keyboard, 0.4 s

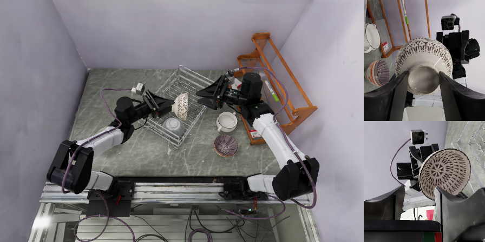R 101 621 490, -88 19 43, 24 97 5, 48. L -18 685 493, 84 -4 54, 4 -99 -13, 48. Camera 957, 4 86 52, 100 -4 0

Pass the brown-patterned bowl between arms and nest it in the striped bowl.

R> f1 L> x45
